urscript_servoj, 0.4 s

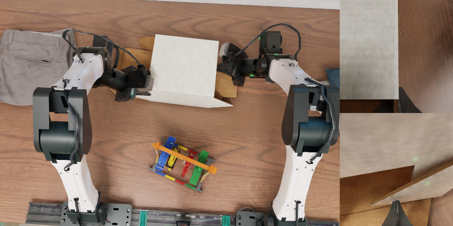R joints 4 137 92 -24 -51 -62, 486 -95 34, 19 79 -59, 97 -25 -3, 0. L joints 0 121 82 -55 47 97, 370 132 74, -5 -73 -68, -100 7 0, 3. Camera 48 39 921, 29 2 -96, 6 -100 0
servoj([0.0622, 2.3918, 1.6110, -0.4206, -0.8929, -1.0753]) # right
rq_move(255) # right
servoj([0.0043, 2.1196, 1.4277, -0.9644, 0.8288, 1.6914]) # left
rq_move(247) # left

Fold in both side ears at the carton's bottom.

servoj([0.0060, 2.3754, 1.7143, -0.7168, -0.8941, -1.3223]) # right
servoj([0.0037, 2.1335, 1.4356, -0.9771, 0.8434, 1.7029]) # left
rq_move(255) # left
